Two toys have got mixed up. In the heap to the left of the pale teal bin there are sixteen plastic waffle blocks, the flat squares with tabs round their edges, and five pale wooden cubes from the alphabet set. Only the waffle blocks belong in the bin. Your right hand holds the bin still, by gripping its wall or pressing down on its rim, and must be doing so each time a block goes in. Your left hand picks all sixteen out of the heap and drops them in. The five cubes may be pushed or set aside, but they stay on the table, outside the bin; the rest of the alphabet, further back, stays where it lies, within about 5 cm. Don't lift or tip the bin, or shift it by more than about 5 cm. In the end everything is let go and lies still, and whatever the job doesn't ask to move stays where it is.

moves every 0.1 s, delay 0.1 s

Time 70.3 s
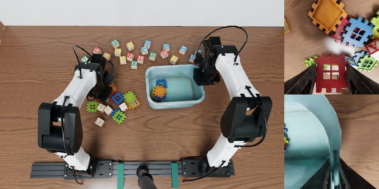C570 R571701338499600498600501507013 L461707324501600497592497461049

L569440511511478486490
L571444508509476486490
L572448508509474485490
L574453508509473485490
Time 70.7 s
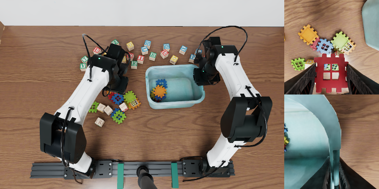C570 R571701338499600498600501507013 L483691328512599509596491475049

L575469506507476487490
L578482508505478489490
L571500509502483493490
L564510510501487497490
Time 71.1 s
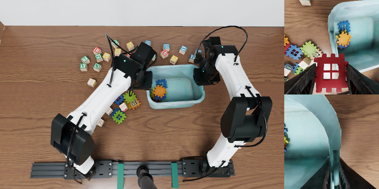C570 R571701338499600498600501507013 L509683329522596519597479491049

L549510510502490499490
L539508511503493499490
L521499509504494499490
L510493509504496499490
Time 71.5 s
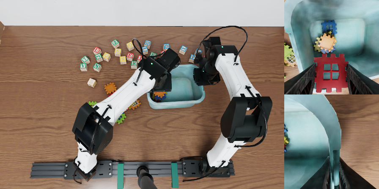C570 R571701338499600498600501507013 L526690329521596518598479498049

L503489508504497499490
L503489508504498499490
L502491507503498499490
L502491507503499499490
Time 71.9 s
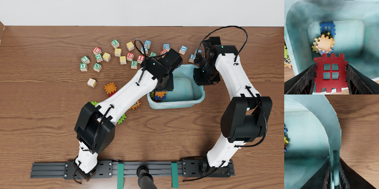C570 R571701338499600498600501507013 L527690330521596519598479500049

L502493505
L500497503
hold
hold
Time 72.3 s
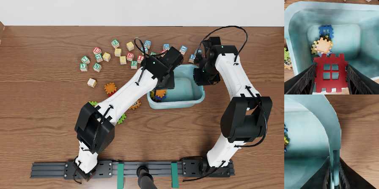C570 R571701338499600498600501507013 L528688332522595522597478500049

hold
L491496499500500500521
L482492499500500500521
L463486496498496502514
